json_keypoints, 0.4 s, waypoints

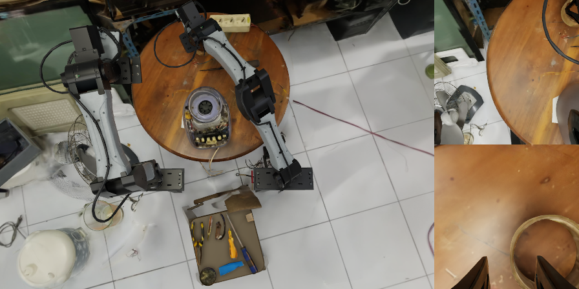R 500 91 77, 41 23 -88, 48 -88 0, 37. L 284 272 306, 48 0 -88, 0 -100 0, 98. Camera -89 2 1104, 19 0 -98, -1 -100 0
{"right": {"points": [450.1, 64.3, 182.7, 486.1, 116.3, 76.8, 513.3, 66.4, 76.8]}, "left": {"points": [226.5, 272.6, 411.6, 283.9, 213.4, 306.3, 283.8, 331.4, 306.0]}}

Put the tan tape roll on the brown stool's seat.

{"right": {"points": [448.7, 63.2, 144.2, 485.0, 115.0, 38.4, 512.1, 65.7, 38.5]}, "left": {"points": [226.6, 272.5, 411.6, 283.9, 213.3, 306.4, 284.0, 331.0, 306.1]}}
